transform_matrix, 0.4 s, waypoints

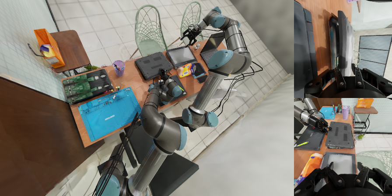R 719 -607 177, -3 50 -87, 100 5 0, 87. L 570 -298 66, 87 -17 -45, 46 2 89, 46. Camera 252 203 822, 16 -32 -94, -44 -87 22
right matrix: -0.043 0.999 -0.027 0.719 0.864 0.051 0.500 -0.607 0.501 -0.002 -0.865 0.177; gripper: 0.087
left matrix: 0.142 0.464 0.874 0.570 0.985 0.023 -0.173 -0.298 -0.100 0.886 -0.453 0.066; gripper: 0.046

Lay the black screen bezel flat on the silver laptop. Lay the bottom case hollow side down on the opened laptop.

right gripper: 0.088
left matrix: 0.143 0.463 0.875 0.575 0.985 0.022 -0.172 -0.298 -0.099 0.886 -0.453 0.065
